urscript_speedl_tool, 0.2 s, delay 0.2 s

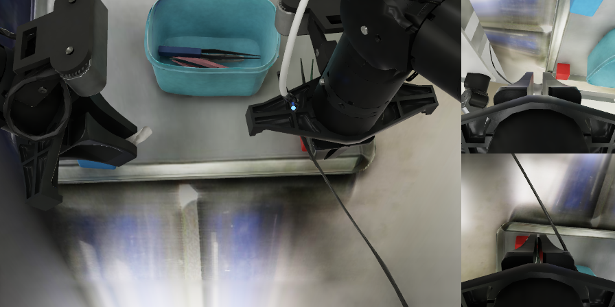R 102 625 279, -10 100 0, -98 -10 -18, 3. L -82 571 255, 66 75 -5, -7 12 99, 11. Camera 713, 2 92 39, 100 -3 0

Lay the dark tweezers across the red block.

speedl(in_tool([-0.006, -0.007, 0.026, 0.06, 0.06, 0.01]), a=5) # right
rq_move(255) # right
speedl(in_tool([0.000, 0.000, 0.000, 0.00, 0.00, 0.00]), a=5) # left
rq_move(242) # left
